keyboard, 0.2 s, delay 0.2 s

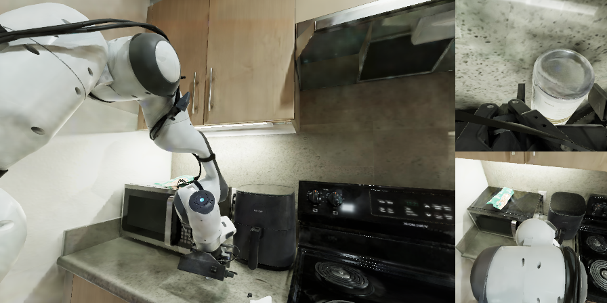R -39 362 698, 7 79 61, -97 -8 21, 70. Camera 391, 0 -8 100, 100 -4 0

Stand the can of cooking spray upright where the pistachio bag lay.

> x1
